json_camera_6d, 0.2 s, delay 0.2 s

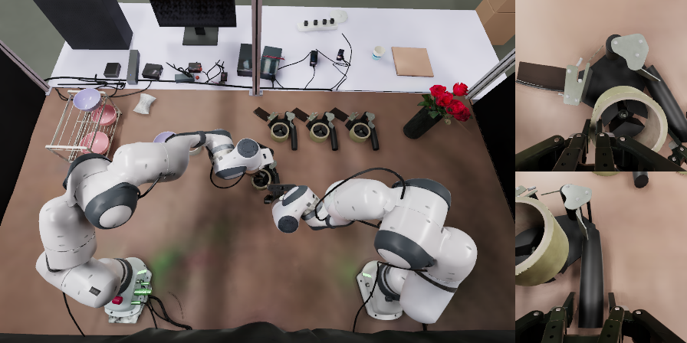R 96 112 1206, -2 -20 98, 100 -1 2, 43. L -22 14 1174, 4 26 96, 89 44 -15, 9. Camera 1182, 1 -38 -92
{"right": {"position": [0.096, 0.112, 1.206], "rotation": [-0.005, -0.980, -0.200, 1.000, -0.009, 0.016], "gripper": 0.043}, "left": {"position": [-0.022, 0.014, 1.174], "rotation": [0.462, -0.860, 0.218, 0.886, 0.437, -0.155], "gripper": 0.009}}

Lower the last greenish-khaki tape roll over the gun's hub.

{"right": {"position": [0.096, 0.112, 1.206], "rotation": [-0.006, -0.980, -0.201, 1.000, -0.009, 0.016], "gripper": 0.043}, "left": {"position": [-0.016, 0.018, 1.199], "rotation": [0.463, -0.815, 0.349, 0.886, 0.434, -0.161], "gripper": 0.000}}
